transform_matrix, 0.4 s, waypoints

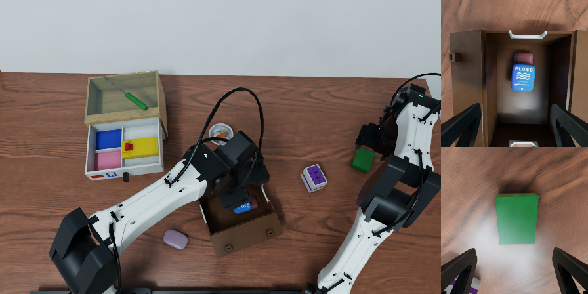R 416 -473 82, 2 -1 -100, -48 -88 0, 75. L 269 -66 150, 13 -28 -95, -93 -36 -2, 67. Camera 18 -35 879, 46 1 -89, 2 -100 -1
right matrix: 0.876 -0.481 0.015 0.416 -0.481 -0.877 -0.009 -0.473 0.018 0.001 -1.000 0.082; gripper: 0.075
left matrix: 0.336 -0.933 0.128 0.269 -0.889 -0.359 -0.285 -0.066 0.311 -0.018 -0.950 0.150; gripper: 0.067

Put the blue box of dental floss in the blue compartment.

right matrix: 0.876 -0.481 0.009 0.416 -0.481 -0.876 -0.006 -0.473 0.011 0.001 -1.000 0.082; gripper: 0.076
left matrix: 0.285 -0.955 0.084 0.263 -0.910 -0.297 -0.290 -0.078 0.302 0.006 -0.953 0.126; gripper: 0.068
